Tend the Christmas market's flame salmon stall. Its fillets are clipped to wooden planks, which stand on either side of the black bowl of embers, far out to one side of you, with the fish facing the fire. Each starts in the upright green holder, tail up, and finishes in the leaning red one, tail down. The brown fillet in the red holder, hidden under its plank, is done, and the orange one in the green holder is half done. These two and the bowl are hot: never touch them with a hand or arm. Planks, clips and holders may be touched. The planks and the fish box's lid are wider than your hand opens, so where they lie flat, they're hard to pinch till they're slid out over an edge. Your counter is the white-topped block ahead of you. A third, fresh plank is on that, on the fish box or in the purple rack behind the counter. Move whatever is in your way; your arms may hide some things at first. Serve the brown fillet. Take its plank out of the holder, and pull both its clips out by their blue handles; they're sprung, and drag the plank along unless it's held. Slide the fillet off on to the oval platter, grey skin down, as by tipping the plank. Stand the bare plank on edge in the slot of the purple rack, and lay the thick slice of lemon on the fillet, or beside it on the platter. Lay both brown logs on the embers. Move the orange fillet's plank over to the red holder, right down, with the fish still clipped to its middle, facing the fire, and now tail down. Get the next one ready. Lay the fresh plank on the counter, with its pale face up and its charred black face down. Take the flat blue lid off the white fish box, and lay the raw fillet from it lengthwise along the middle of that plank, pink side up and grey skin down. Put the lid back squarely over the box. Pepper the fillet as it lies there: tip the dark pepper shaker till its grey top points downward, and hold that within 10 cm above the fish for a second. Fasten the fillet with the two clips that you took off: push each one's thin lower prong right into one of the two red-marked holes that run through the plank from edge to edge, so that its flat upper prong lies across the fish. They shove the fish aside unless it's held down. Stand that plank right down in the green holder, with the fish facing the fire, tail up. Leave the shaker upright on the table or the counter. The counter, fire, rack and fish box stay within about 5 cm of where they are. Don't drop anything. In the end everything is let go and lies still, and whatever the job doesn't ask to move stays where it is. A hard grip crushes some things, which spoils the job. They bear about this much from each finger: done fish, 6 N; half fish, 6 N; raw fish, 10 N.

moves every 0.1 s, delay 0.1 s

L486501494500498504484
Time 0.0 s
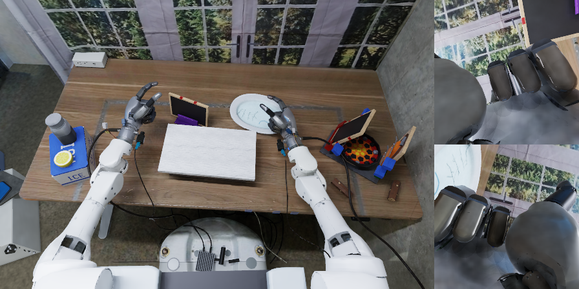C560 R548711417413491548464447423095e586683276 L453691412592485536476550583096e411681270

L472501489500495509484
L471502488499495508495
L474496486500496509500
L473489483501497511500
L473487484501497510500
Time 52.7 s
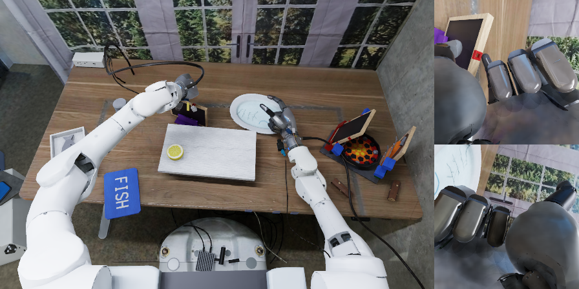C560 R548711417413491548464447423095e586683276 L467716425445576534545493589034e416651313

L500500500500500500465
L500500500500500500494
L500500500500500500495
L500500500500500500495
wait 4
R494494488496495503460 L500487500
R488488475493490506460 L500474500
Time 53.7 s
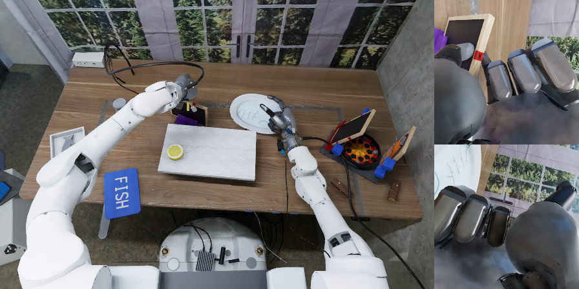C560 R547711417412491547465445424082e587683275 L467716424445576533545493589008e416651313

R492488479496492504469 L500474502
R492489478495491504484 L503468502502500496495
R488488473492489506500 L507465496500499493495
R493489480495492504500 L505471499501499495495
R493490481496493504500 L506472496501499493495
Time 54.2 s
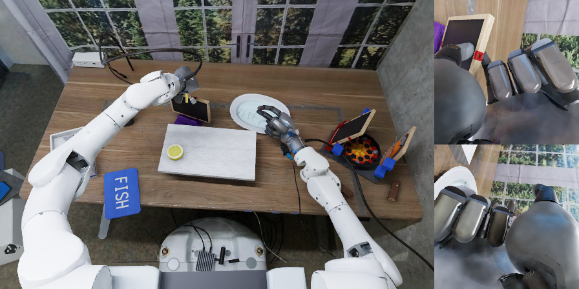C560 R542705405407487533483434426036e597679268 L470704423449580532544492590008e413649313

R491491478494491505500 L510469490499499489495
R491489478494491504500 L510467491500499489495
R492489479495492504500 L507468490501500489495
R491488478495491505500 L507467486501501488495
R491490478494491505500 L506466486501501488495
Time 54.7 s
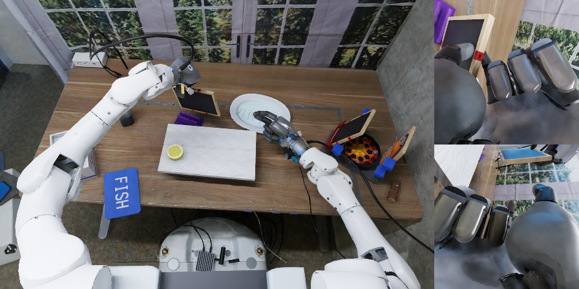C560 R537700395404481520500427432036e603676264 L475690417464588531542485590008e408648310

R492489479494491504500 L505466486502502489495
R491489478494491505500 L503466486503502489495
R491489478494491505500 L501466485504502490495
R491489478494491505500 L499466484505504490495
R491488478494491504500 L498467482506506491495
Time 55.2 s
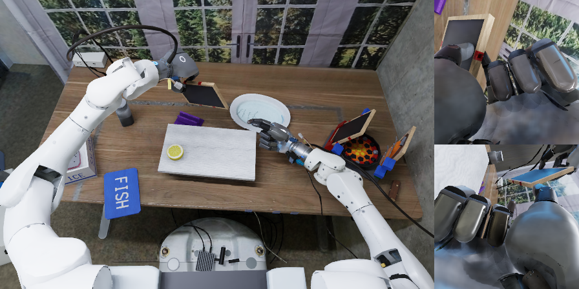C560 R533695383404474507518420443036e608671262 L479674409484592536542473587008e400648303

R491489479494491504500 L496468482506505492495
R490489478494491505500 L495469481506506492495
R490488477494490506500 L494469480507508492495
R491489479495491505500 L492474482507507494495
R490488478494491505500 L491476481508508495495
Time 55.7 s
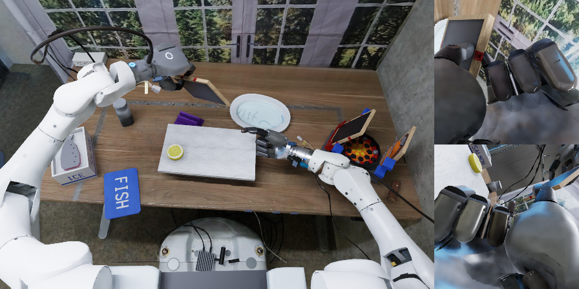C560 R528689372406465495534417457036e611667262 L478658399503589546547458578008e390646293

R487485474493489506500 L492475477510510495495
R491488481495491504500 L492482483507507497495e484487480
R491489480495491504500 L492485481508507497495e485487479
R487487474492489506500 L493482476511510497495
R490490480494492505500 L494489482507507498495
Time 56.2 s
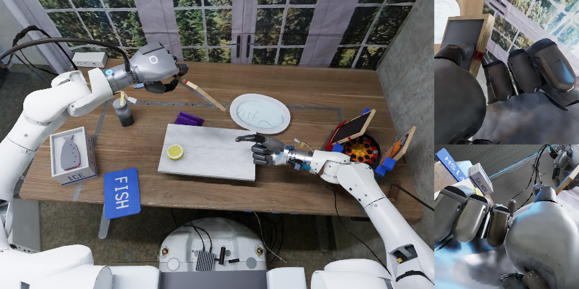C560 R523683360412455484548416474036e613664264 L476647389519579558554442561008e383641283

R490490481495492505500 L494491483507506499495
R488487474493489506500 L496488476511509498495
R490490480495491504500 L497492481508507499495e498506486
R490490481495491504500 L498497481508507500495e500514486
R488487475493489506500 L500492475512509498495
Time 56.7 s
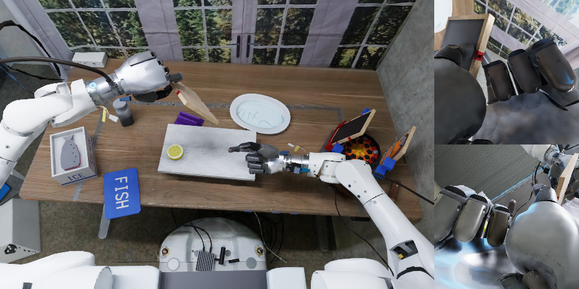C560 R518678349420445476558419491036e614663266 L474643379529569566560433544008e379639274

R490490481495492505500 L499493481509506498495
R490490480494492504500 L501499478509505500495e501515484
R488487474492489506500 L504498472513507500495e503521481
R490490480495491505500 L505497476508506499495
R495496493498497502500 L507500477509504500495
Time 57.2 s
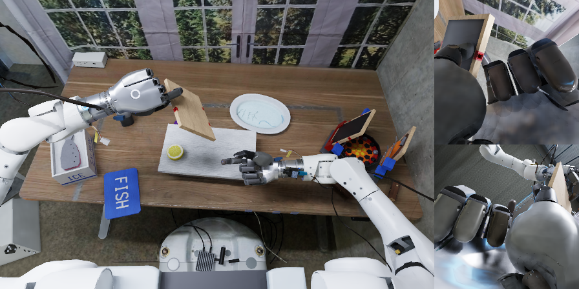C560 R513672338430435470565425511036e614663268 L475641368538555574564426522008e379646265

R499499499 L509502474512504501495
L510501473510504500495
L508502480508502500495
L508502483506501500495
L508502485505501501495
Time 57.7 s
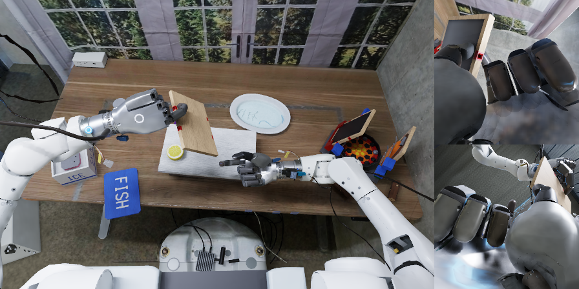C560 R512672337431434470566426513036e613663269 L479642358541543581566425506008e381653257

L506500488505501501495
L505499490504501500495
L505500492503500500495
L504500492503500500495
L504500492503500500495
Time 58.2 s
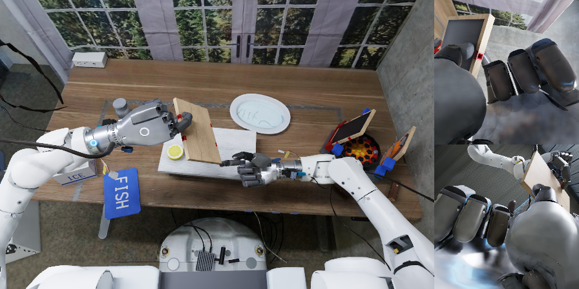C560 R512672337431434470566426513036e613663269 L482644353541538583568426501008e383656253

L504500493503500500495
L503499495
L502498497
L501498499
L500498499
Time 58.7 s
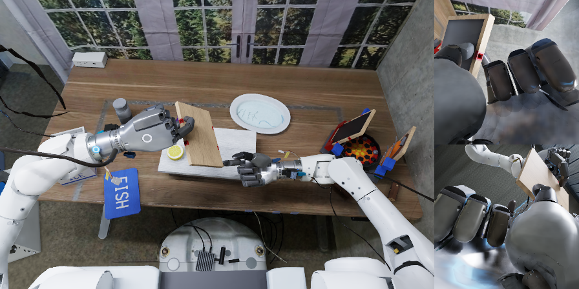C560 R512672337431434470566426513036e613664269 L483644351540536584568427499008e383658250

L500498499
L500498500
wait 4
R491493497499498502500
R483487495498497504500
R479481493499498503500
R480481492
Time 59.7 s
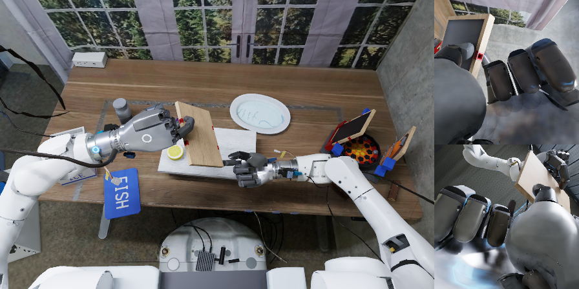C560 R508669335433432470567428515036e612665270 L483644350541536584568427498008e383658250

R489487494
R497496497
hold
hold
hold
R500500501500500501464
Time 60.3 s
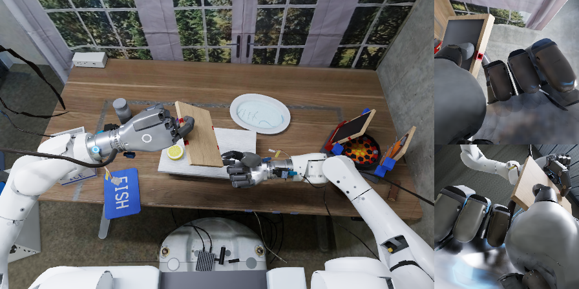C560 R504665334434432470567428516036e612665269 L483644350541536584568427498008e383658250

R500500501500500501464
R500499501500500500495
R500499501500500500495
R500499500500500500495
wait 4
L501500499500501500540
L501500499500501500540
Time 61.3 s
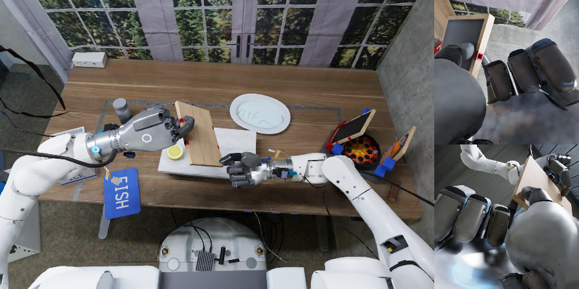C560 R504665334434431470567428516008e611665269 L483644350541535584568426498013e383658249

L494496487500500500540
L487490475500500500530
L489492478500500500518
L483497485498499497506
L477498485495499494500
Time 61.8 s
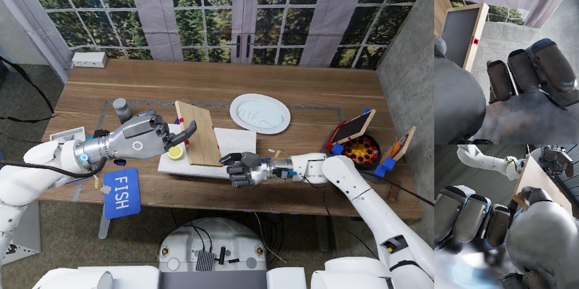C560 R504665334434431470568428516008e612665269 L479640343541535584567426498068e384658243

R506511501499503496495 L468502492492498491500
R511521501498506491495 L462506500490497489500
R509517500498505493495 L473506503493497492500
R510517499498505492495 L474507502493497492500
R512522500498507489495 L469507500491497489500
